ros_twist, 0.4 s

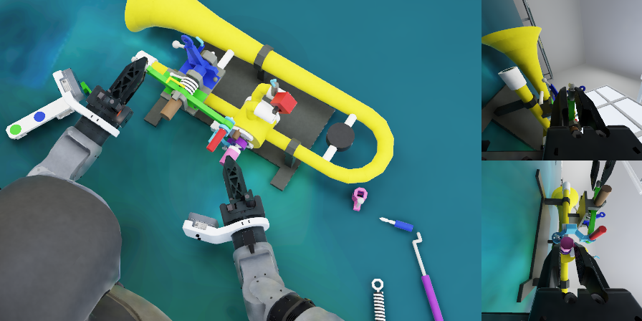R 302 -30 72, 80 61 -1, -2 4 100, 18. L 368 142 154, 96 -22 20, -24 -16 96, 10. Camera 6 -175 949, 33 14 -93, 40 -92 0

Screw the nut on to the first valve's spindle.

right_twist: {linear: {x: -0.003, y: -0.004, z: 0.000}, angular: {x: -0.01, y: -0.01, z: -0.02}}
right_gripper: {position: 0.031}
left_twist: {linear: {x: 0.000, y: 0.000, z: 0.000}, angular: {x: 0.00, y: 0.00, z: 0.00}}
left_gripper: {position: 0.003}
